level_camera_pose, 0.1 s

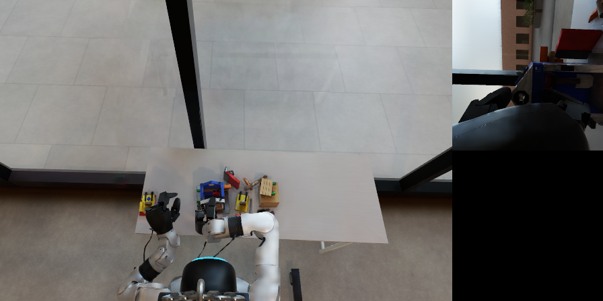R -32 958 275, 9 1 100, 3 100 -1, 40, tips -21 62 130, -23 109 124, -51 43 53. L -156 892 273, 44 30 84, -34 -82 47, 16, tips 19 70 124, 14 87 122, 47 33 51. Camera 1110, 1 89 45, 100 -2 0
R492739319509501600503600499040t500500500i500500500m500500500 L461723318544530584466418547016t500500500i500500500m500500500

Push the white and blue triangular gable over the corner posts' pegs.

R492740320510501599503600499000 L461723318544530585466418547021i500499500
